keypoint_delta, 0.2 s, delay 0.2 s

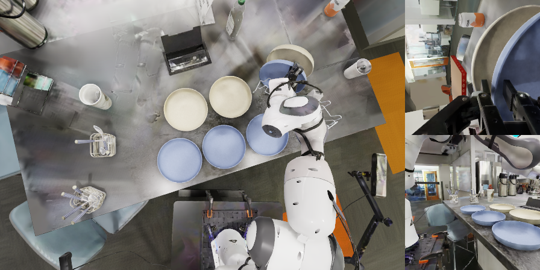R 423 768 357, 45 35 82, -17 94 -30, 25. Camera 988, 6 99 9, 100 -6 0

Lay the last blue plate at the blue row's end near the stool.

R501500502495525493503479508
